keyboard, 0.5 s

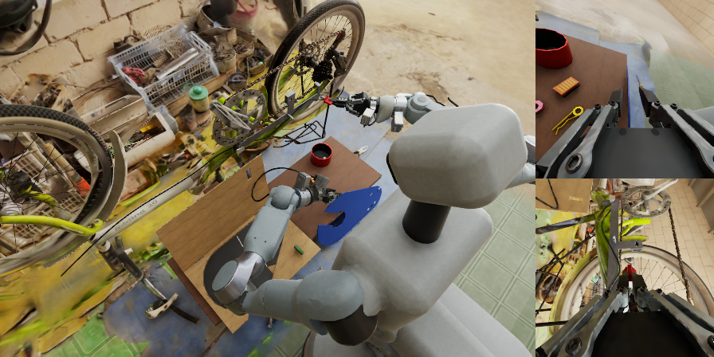R 214 851 870, -99 1 17, -1 -100 0, 7. L 268 1169 694, 74 53 41, 63 -35 -69, 29. Camera 1436, 0 84 55, 100 0 0

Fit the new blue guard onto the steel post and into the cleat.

R> x7 L> d10 f24
